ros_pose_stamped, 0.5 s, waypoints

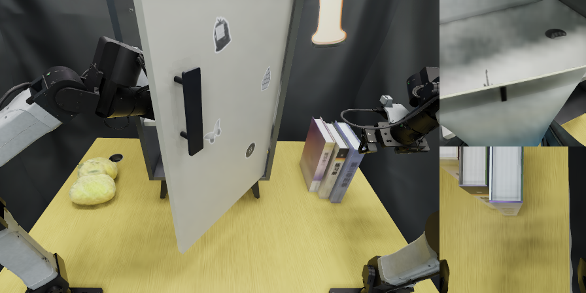R 272 -442 301, 45 1 -89, 0 -100 -1, 98. L 289 134 431, 84 -32 -44, -37 -93 -2, 43. Camera -248 1 713, 79 -1 -62, 0 -100 1
right_pose: {position: {x: 0.2720, y: -0.4417, z: 0.3012}, orientation: {x: -0.973, y: -0.001, z: -0.231, w: 0.003}}
right_gripper: {position: 0.0982}
left_pose: {position: {x: 0.2892, y: 0.1339, z: 0.4307}, orientation: {x: 0.831, y: -0.165, z: 0.522, w: 0.092}}
left_gripper: {position: 0.0429}

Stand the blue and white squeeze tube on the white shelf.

left_pose: {position: {x: 0.2911, y: 0.1322, z: 0.4367}, orientation: {x: 0.827, y: -0.159, z: 0.530, w: 0.099}}
left_gripper: {position: 0.0369}
